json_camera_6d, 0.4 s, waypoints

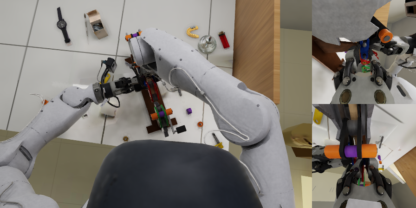R -11 -105 896, 0 18 98, 95 -30 5, 5. L -56 -87 909, 96 -29 7, 1 -21 -98, 22. Camera 1030, 0 -21 -98
{"right": {"position": [-0.011, -0.105, 0.896], "rotation": [-0.304, -0.936, 0.177, 0.953, -0.300, 0.053], "gripper": 0.005}, "left": {"position": [-0.056, -0.087, 0.909], "rotation": [-0.296, -0.934, 0.201, 0.007, -0.212, -0.977], "gripper": 0.022}}

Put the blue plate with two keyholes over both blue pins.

{"right": {"position": [-0.011, -0.104, 0.896], "rotation": [-0.306, -0.935, 0.180, 0.952, -0.301, 0.054], "gripper": 0.000}, "left": {"position": [-0.056, -0.088, 0.909], "rotation": [-0.297, -0.933, 0.201, 0.006, -0.212, -0.977], "gripper": 0.018}}
